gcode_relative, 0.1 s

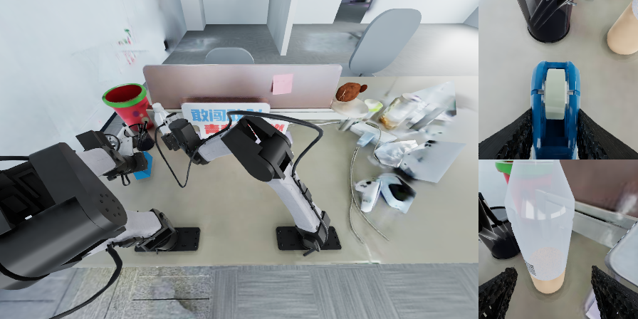R 401 272 110, 74 61 -27, 64 -77 3, 81. L 268 396 64, 59 17 -79, 29 -96 1, 42. Camera -77 -4 558, 59 0 -81, -1 -100 0

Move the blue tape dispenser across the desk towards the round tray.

T1 G91 G1 X-2.3 Y-3.6 Z1.1 A0.1 B0.1 C-0.1 S82.0
T2 G91 G1 X0.4 Y-0.4 Z-0.2 A0.0 B0.0 C0.0 S0.0
